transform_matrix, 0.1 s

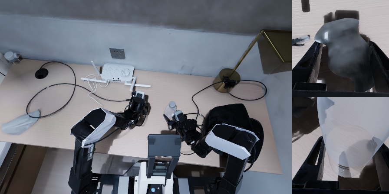R 342 -83 85, 82 43 -37, 47 -88 1, 57. L 419 73 50, 74 -19 -65, -24 -97 0, 56. Camera 37 48 902, 44 0 -90, 1 -100 1
right matrix: 0.319 0.471 0.823 0.342 0.183 -0.882 0.434 -0.083 0.930 0.012 -0.368 0.085; gripper: 0.057
left matrix: 0.628 -0.245 0.739 0.419 -0.159 -0.970 -0.187 0.073 0.762 0.000 -0.648 0.050; gripper: 0.056

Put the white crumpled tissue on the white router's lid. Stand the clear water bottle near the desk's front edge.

right matrix: 0.307 0.466 0.830 0.343 0.164 -0.885 0.436 -0.083 0.937 0.002 -0.348 0.093; gripper: 0.047
left matrix: 0.623 -0.248 0.742 0.420 -0.158 -0.969 -0.191 0.073 0.766 0.002 -0.643 0.054; gripper: 0.045
